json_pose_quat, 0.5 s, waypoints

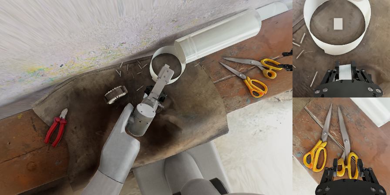R 319 -505 124, 34 38 -86, 75 -67 0, 41. L 386 -22 40, 35 -41 -84, -75 -67 1, 24. Camera 318 56 767, 7 -3 -100, -34 -94 0
{"right": {"position": [0.319, -0.505, 0.124], "rotation": [0.106, -0.881, -0.394, -0.239], "gripper": 0.041}, "left": {"position": [0.386, -0.022, 0.040], "rotation": [0.119, 0.877, -0.391, 0.254], "gripper": 0.024}}

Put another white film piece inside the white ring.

{"right": {"position": [0.319, -0.506, 0.124], "rotation": [0.106, -0.882, -0.394, -0.236], "gripper": 0.042}, "left": {"position": [0.419, -0.049, 0.066], "rotation": [0.136, 0.860, -0.388, 0.302], "gripper": 0.023}}
